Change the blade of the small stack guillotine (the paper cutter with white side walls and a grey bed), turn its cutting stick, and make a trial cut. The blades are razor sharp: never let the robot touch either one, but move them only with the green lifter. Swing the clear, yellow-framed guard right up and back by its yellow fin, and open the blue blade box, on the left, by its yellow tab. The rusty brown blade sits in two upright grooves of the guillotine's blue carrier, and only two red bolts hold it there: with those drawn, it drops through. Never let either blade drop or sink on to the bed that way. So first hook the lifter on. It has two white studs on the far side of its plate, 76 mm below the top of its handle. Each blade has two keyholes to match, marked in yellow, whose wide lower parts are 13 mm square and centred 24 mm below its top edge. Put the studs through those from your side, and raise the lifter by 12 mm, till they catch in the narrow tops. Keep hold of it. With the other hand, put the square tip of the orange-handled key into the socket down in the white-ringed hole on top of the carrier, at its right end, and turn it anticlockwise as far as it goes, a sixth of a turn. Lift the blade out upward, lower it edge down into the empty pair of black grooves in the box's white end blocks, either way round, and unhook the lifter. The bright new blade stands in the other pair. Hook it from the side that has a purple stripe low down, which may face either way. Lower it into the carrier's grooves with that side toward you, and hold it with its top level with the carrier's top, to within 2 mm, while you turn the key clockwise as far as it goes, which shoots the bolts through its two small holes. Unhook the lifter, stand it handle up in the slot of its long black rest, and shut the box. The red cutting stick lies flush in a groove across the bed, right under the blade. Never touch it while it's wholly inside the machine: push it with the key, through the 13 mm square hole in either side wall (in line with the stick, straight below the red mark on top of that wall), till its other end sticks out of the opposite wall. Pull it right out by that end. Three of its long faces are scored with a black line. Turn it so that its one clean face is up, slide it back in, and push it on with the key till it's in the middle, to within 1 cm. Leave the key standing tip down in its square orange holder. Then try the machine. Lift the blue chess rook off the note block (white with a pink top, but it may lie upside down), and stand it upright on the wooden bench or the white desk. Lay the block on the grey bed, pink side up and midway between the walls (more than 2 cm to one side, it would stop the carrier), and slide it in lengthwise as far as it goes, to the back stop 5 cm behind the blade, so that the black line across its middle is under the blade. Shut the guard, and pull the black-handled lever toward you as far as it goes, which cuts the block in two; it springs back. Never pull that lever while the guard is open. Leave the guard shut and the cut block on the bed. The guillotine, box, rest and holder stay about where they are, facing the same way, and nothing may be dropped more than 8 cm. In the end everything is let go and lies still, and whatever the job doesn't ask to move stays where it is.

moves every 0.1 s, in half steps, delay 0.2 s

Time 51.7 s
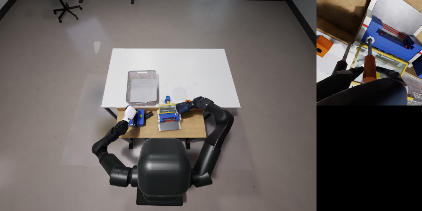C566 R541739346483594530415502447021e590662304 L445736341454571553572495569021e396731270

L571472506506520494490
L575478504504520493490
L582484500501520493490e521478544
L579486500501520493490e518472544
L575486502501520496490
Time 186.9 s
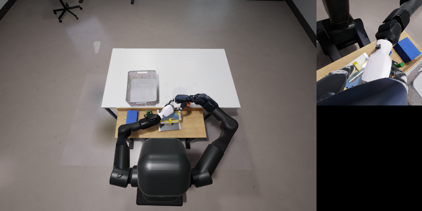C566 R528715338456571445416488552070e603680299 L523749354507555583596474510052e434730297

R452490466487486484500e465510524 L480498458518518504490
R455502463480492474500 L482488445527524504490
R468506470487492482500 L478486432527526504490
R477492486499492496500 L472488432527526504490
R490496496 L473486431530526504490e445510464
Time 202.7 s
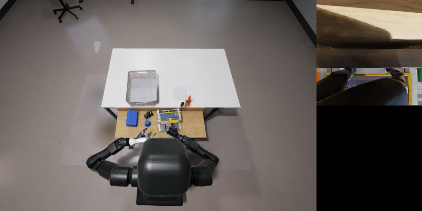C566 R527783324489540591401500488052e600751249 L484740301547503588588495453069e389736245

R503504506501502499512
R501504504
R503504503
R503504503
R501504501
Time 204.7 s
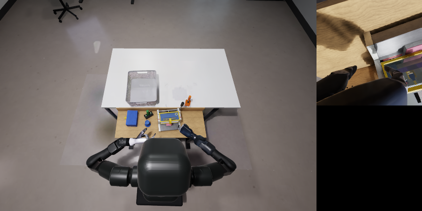C566 R559773320496581558405478524051e621732242 L484740301547503588588495453069e389736245

R538458535476518513500
R535454541477518511500
R528452548477520514500e520446551
R524448555479520515500e515444558
R525438571482522513500
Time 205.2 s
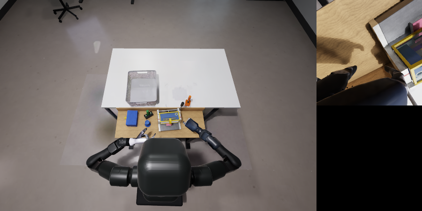C566 R565767326490593536414474544051e624724249 L484740301547503588588495453069e389736245

R521434578483524514500
R507434575483522517500
R498436575482520518500
R490438575482520518500e481468572
R481438575482520518500e477468573
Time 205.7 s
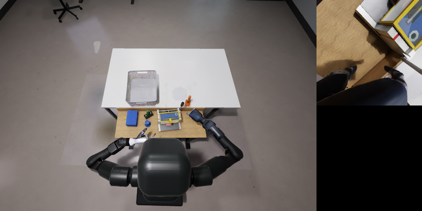C566 R571757341483597517430476567051e624716262 L484740301547503588588495453069e389736245

R477436571480520517500
R472436568480518520500
R460442556477516523500
R456444552476514521500
R450446541473512521500
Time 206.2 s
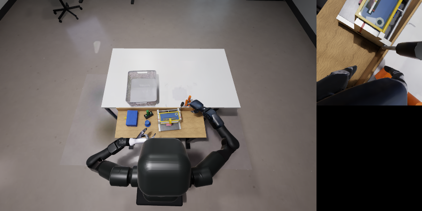C566 R568746354468595498447484583051e618711277 L484740301547503588588495453069e389736245

R448446535473512521500
R445448530474510523500
R443450522473508524500
R460466514486504514500
R479480510
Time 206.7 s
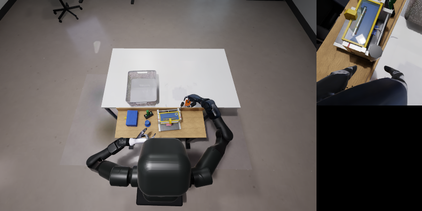C566 R557736361450583477458500591051e609707289 L484740301547503588588495453069e389736245

R489492503
R496494501
R497496500
R497496500
R497496500
R497496500
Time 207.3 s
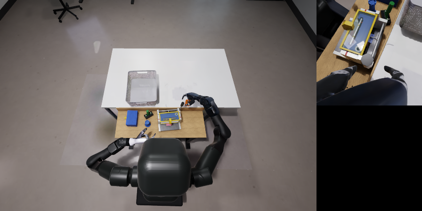C566 R556735362449583477458499591051e607706292 L484740301547503588588495453069e389736245

hold
hold
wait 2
R492514497
R484526493
R479534490
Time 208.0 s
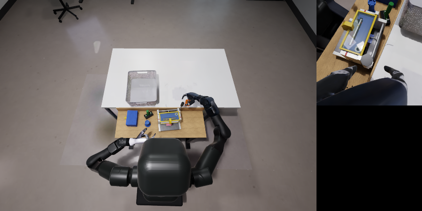C566 R555735362448582477458499591051e607707292 L484740301547503588588495453069e389736245

R480540489
R487530493499500499460
R494518494499500499460
R499506504503500500476
R497504506503502500480
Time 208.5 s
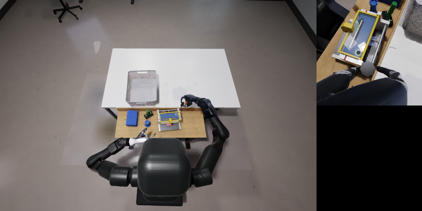C566 R552739359449582475457500590023e606710291 L484740301547503588588495453069e389736245

R497504506503502500480
R497504506503502500480
R500504489518502501490
R504506473534502503490
R506512455537500506490
R510518442535498504490
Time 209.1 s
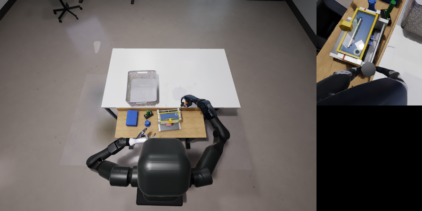C566 R552739359448585487459489590023e609712286 L484740301547503588588495453069e389736245

R510524442534498503490
R509528441534498503490
R507532442534496503490
R507536442533496504490
R506540443530498504490
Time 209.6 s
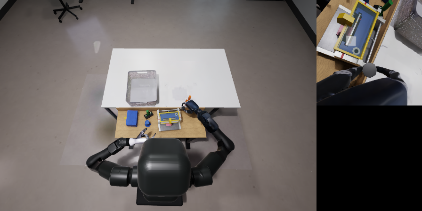C566 R553741348445581519459454579023e617723268 L484740301547503588588495453069e389736245

R506546443530498504490
R506548449525498503490
R506548458520500503490
R504544465514500503490
R501534473
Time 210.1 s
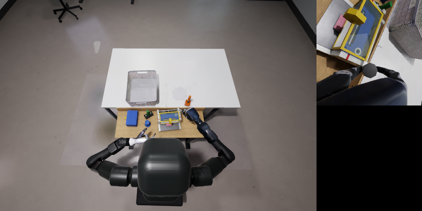C566 R553746340443571541460433562023e618731255 L484740301547503588588495453069e389736245

R503532477503498500490
R501532479504498499490
R503536477504500499490
R504534479506500500490
R504536479506498500490
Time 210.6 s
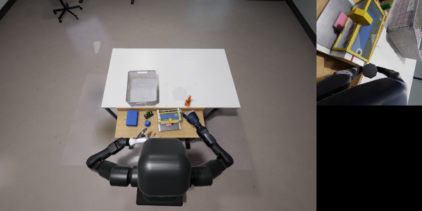C566 R554749337441564549462425553023e617736248 L484740301547503588588495453069e389736245

R503536480504498499490
R503530486
R503526489
R503524489493500499490
R503524489493500499490
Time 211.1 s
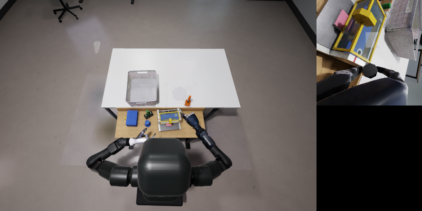C566 R554750335440560553463421548023e615738246 L484740301547503588588495453069e389736245

R503524489493500496490
R503524489493498496490
R503524489493498496490
R501524490493498496490
R501524490493498496490
R501524490492498497490
R501524490492498497490
R501524490493498496490
R501526490493498496490
R500524489493498496490
R501524490493498496490
R501528487497498497490
R501532484501498499490
R503530486
R503530486
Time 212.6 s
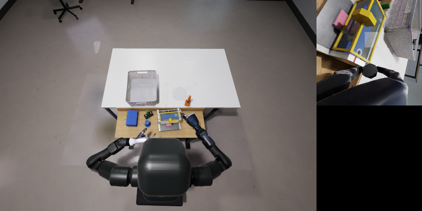C566 R554750335440558555464419546023e615738246 L484740301547503588588495453069e389736245

R503530486493500496490
R503530486493500496490
R503530486493500496490
R503530486493498496490
R503528486493498496490
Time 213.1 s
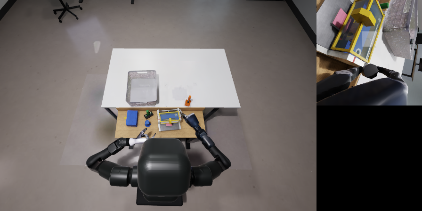C566 R554750335440557556464418545023e614739245 L484740301547503588588495453069e389736245

R503528486493498496490
R503530486493498496490
R503528486493498496490
R503530486492500494490
R503530486492500494490
R503530486492498494490
R503530486492498494490
R503530486492498494490
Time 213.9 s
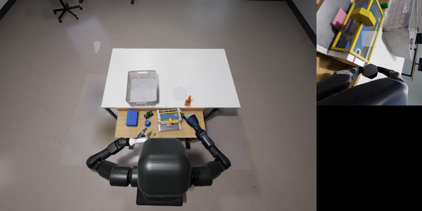C566 R554750335440557556464418545023e615738246 L484740301547503588588495453069e389736245

R501514499476498493490
R501500510460500491490
R504486521458500489482
R507474533462500490483
R507472538463500489484
R507472541463500489484
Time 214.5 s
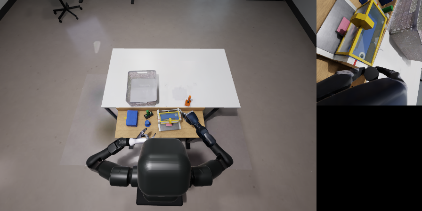C566 R552748338440571536462435566020e617733253 L484740301547503588588495453069e389736245

R506476545463500489490
R504478547465500490490
R503480548463500491490
R501482550463500491490
R501484552463502491490
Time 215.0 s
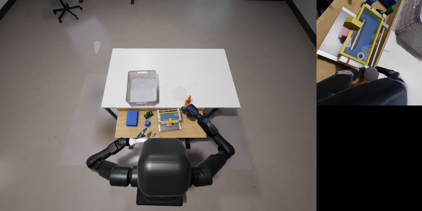C566 R551742347443582506458464584019e616722271 L484740301547503588588495453069e389736245

R500488554463502491490
R501490555463502491490
R501492555463502491490
R501496535479500493532
R501498518493502496532
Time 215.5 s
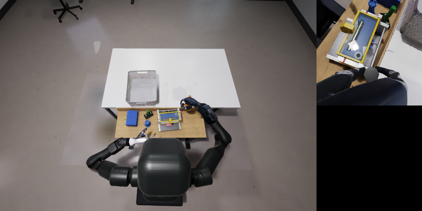C566 R550740357446582481457492590019e610714285 L484740301547503588588495453069e389736245

R506500511500504497521
R499496504500500500506
R500494503
R500494503
R499496501
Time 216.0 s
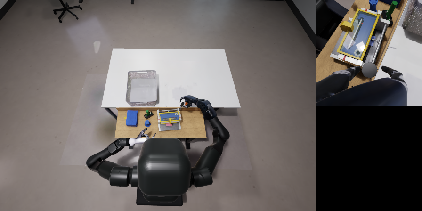C566 R551741359448582478457498590041e607710290 L484740301547503588588495453069e389736245

R517472506
R534448509
R547436490
R557436469
R560448449
R564454442501504496500
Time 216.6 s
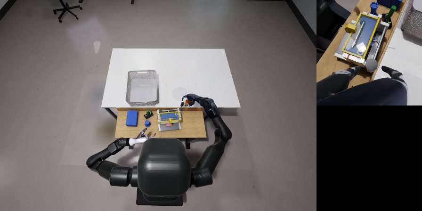C566 R557729356447582478456496590041e612705287 L484740301547503588588495453069e389736245

R547478462499504496500
R530496485
R513504496
R506504494
R504504496
